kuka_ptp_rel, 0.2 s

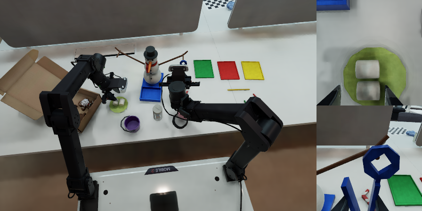R joints 41 94 47 37 51 3, 418 -133 186, 97 -20 -15, -19 -98 9, 30. L joints -10 122 106 -72 19 92, 406 172 71, -6 -34 -94, -98 22 -1, 46. Camera -101 5 824, 49 -3 -87, -11 -99 -2

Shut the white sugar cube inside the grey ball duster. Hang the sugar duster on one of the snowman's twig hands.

R: PTP_REL {A1 -0.87, A2 1.09, A3 0.70, A4 0.48, A5 -0.85, A6 -0.22}
R: GRIP(26.6)
L: PTP_REL {A1 0.05, A2 0.05, A3 0.20, A4 -0.15, A5 0.01, A6 0.06}
L: GRIP(46.1)
